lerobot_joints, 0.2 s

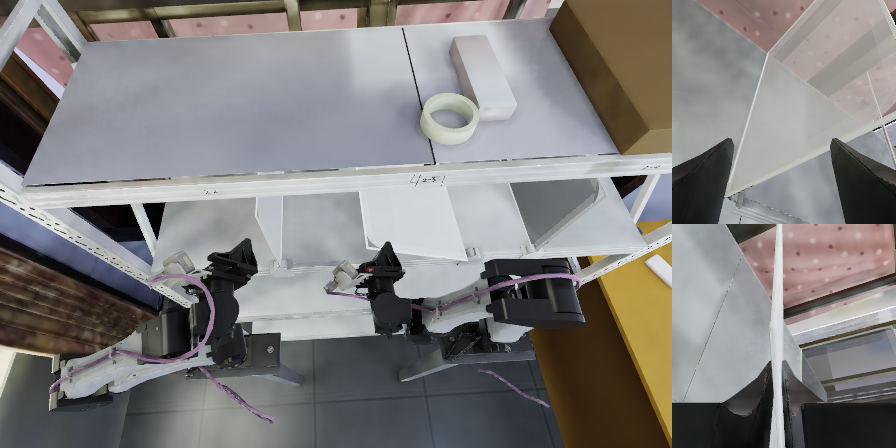R joints 84 94 27 62 80 -61, 197 -69 153, 100 8 -2, 5 -41 91, 5. L joints -76 9 27 -41 -80 -61, 179 266 226, 99 9 -6, 11 -77 63, 69. Camera -120 50 884, 47 -1 -88, -5 -100 -2
{"right_j1.pos": 84.4, "right_j2.pos": 94.5, "right_j3.pos": 26.9, "right_j4.pos": 62.2, "right_j5.pos": 80.0, "right_j6.pos": -60.6, "right_grip.pos": 6, "left_j1.pos": -75.7, "left_j2.pos": 8.6, "left_j3.pos": 27.2, "left_j4.pos": -40.9, "left_j5.pos": -80.2, "left_j6.pos": -60.5, "left_grip.pos": 79}

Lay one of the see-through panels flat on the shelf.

{"right_j1.pos": 85.8, "right_j2.pos": 105.8, "right_j3.pos": 34.0, "right_j4.pos": 58.4, "right_j5.pos": 82.3, "right_j6.pos": -63.2, "right_grip.pos": 1, "left_j1.pos": -81.7, "left_j2.pos": 5.5, "left_j3.pos": 24.9, "left_j4.pos": -38.1, "left_j5.pos": -85.3, "left_j6.pos": -49.4, "left_grip.pos": 79}
